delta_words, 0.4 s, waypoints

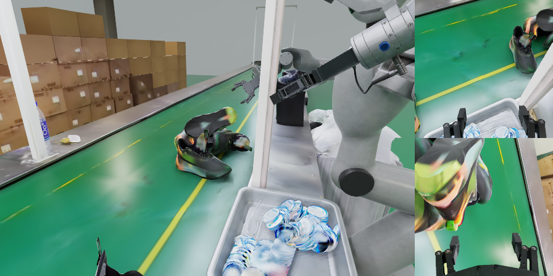R 150 215 1185, -79 61 5, -54 -73 43, 70. L 156 86 490, -63 57 53, 65 0 76, 70. Camera 463, 0 34 94, 100 0 0

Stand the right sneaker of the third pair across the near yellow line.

R left 6 down 3 away 9 tipaway 1 tipleft 2 close 20
